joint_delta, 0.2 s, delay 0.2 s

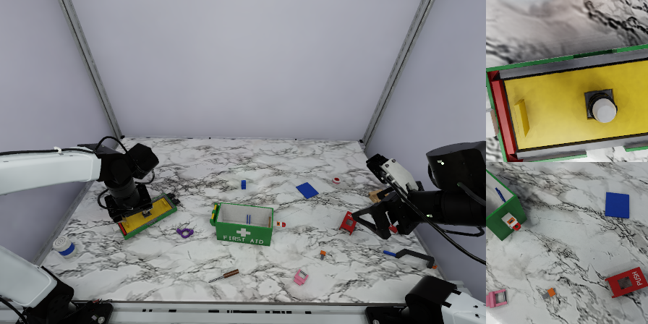R joints 34 37 53 -61 -2 -2, 162 -285 236, 58 43 -69, 60 -80 0, 95. L joints -28 84 55 -54 -13 -60, 250 307 81, 21 14 -97, 54 -84 -1, 53. Camera -175 -1 643, 76 0 -65, 1 -100 1

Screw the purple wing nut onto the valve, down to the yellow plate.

L411587622420572597517
